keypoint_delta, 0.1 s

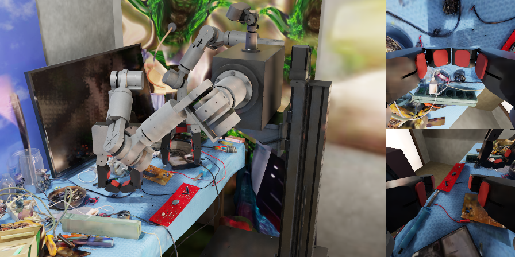R -50 761 1718, 0 47 -88, -100 0 0, 106. L -272 829 1533, 0 100 -1, 99 0 -14, 0. Camera 866, 0 34 94, 100 0 0

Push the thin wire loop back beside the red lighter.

R500500500 L506509505499501502499501500
